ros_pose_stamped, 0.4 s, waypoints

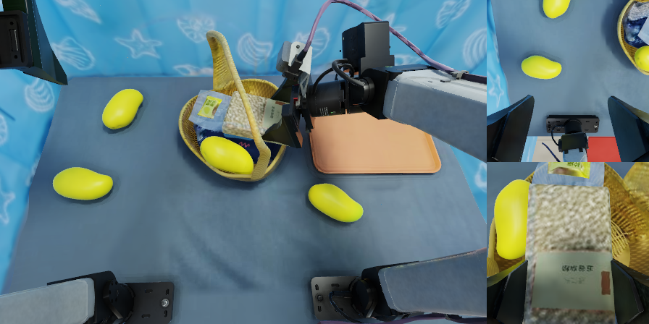R 331 -62 118, 17 90 -41, 98 -20 -5, 78. L 276 261 311, 46 -2 -89, 2 -100 4, 83. Camera 50 1 558, 39 -2 -92, -3 -100 1
right_pose: {position: {x: 0.3308, y: -0.0620, z: 0.1179}, orientation: {x: -0.659, y: -0.519, z: -0.410, w: 0.358}}
right_gripper: {position: 0.0784}
left_pose: {position: {x: 0.2755, y: 0.2610, z: 0.3114}, orientation: {x: 0.971, y: 0.017, z: 0.238, w: 0.016}}
left_gripper: {position: 0.0826}

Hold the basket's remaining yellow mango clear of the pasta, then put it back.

right_pose: {position: {x: 0.3262, y: -0.2032, z: 0.1425}, orientation: {x: -0.745, y: -0.384, z: -0.486, w: 0.247}}
right_gripper: {position: 0.0384}
left_pose: {position: {x: 0.2768, y: 0.1989, z: 0.2574}, orientation: {x: 0.966, y: 0.212, z: 0.109, w: 0.100}}
left_gripper: {position: 0.0822}
